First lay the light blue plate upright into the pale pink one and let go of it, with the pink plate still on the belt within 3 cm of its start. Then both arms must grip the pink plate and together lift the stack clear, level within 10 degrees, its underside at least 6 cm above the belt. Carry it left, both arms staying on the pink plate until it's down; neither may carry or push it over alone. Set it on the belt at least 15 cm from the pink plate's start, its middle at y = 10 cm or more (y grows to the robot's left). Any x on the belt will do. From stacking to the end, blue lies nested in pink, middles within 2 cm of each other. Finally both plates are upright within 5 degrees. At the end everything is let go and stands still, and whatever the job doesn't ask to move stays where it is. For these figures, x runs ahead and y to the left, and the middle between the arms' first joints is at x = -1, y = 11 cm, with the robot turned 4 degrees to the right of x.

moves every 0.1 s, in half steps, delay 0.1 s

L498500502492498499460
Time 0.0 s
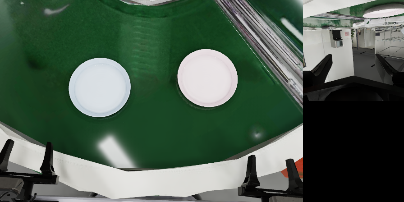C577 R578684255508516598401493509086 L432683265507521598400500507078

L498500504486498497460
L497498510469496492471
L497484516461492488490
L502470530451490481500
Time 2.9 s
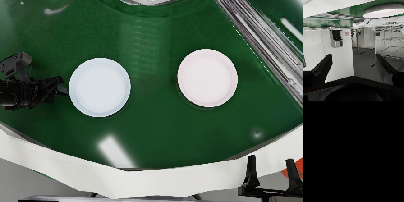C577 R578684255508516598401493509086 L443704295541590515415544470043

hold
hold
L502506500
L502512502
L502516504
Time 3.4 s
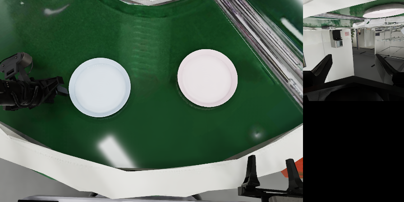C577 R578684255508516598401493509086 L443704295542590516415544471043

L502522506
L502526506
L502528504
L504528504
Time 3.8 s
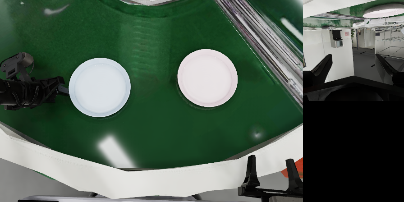C577 R578684255508516598401493509086 L443706296542589516415545471043

L506528504
L508526503
L508526503
L508528501
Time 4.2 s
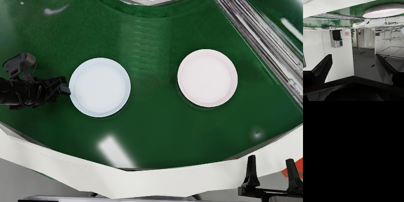C577 R578684255508516598401493509086 L444708297542589516415545471043

L508526501
L508526501
L508528501
L506526502
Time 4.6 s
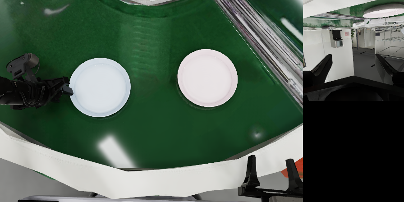C577 R578684255508516598401493509086 L445710297542589516416545471043

L506526502
L508526501
L508526501
L508526501
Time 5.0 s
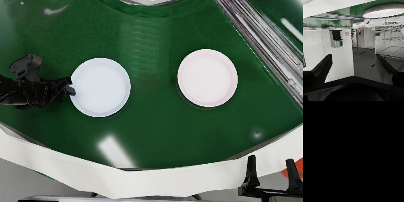C577 R578684255508516598401493509086 L446713298542589516416545471043

L506528502
L508528501
L508528499
L508528499
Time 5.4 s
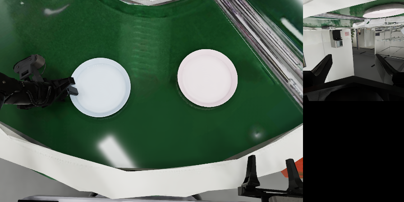C577 R578684255508516598401493509086 L448715299542589516416545471043

L508532499
L500500500500500500500
L500500500
L500504498
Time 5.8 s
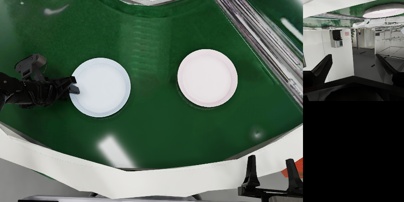C577 R578684255508516598401493509086 L449714299543589517416546471042

L498504500
L498504500500500502460
L498504500500500502460
L498504500500500502473
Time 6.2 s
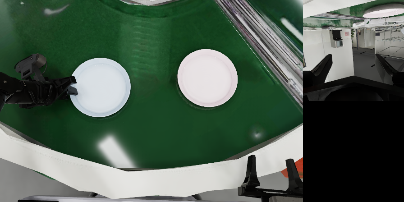C577 R578684255508516598401493509086 L449714299543589517416546471007

L498504500500500500493
L498504500
L498504500
L498504502
